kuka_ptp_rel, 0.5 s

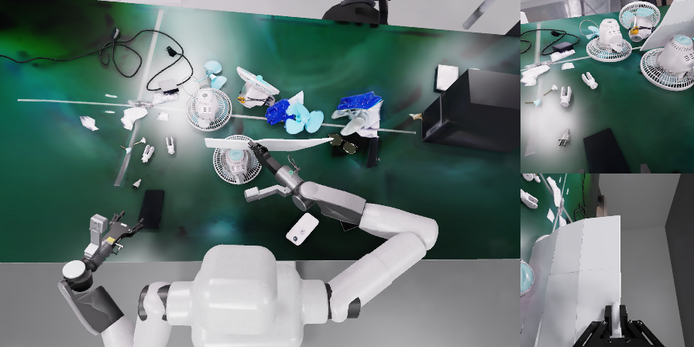R joints 84 58 -105 -124 1 24 -11, 478 -7 325, 74 65 -14, 19 -1 98, 9. L joints 44 17 -59 -118 -12 25 -69, 261 432 162, 76 -30 -58, -38 -92 -1, 70. Camera 66 -18 1299, 31 -2 -95, -1 -100 1

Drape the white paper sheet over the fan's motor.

R: PTP_REL {A1 -9.07, A2 -14.39, A3 -12.51, A4 0.77, A5 9.79, A6 10.64, A7 -12.95}
R: GRIP(0.0)
